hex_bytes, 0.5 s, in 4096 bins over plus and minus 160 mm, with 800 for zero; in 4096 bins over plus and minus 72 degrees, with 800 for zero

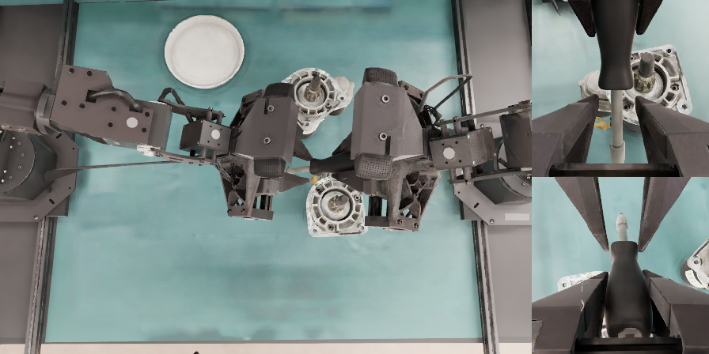R 98 475 109, -59 81 8, 11 -1 99, 22. L 59 520 114, 80 60 -8, -10 1 -99, 24. Camera 799, 2 98 19, 100 -2 0

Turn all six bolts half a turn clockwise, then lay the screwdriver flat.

7C472A79087477D36EFFF70C7D448F80A7C2800A54
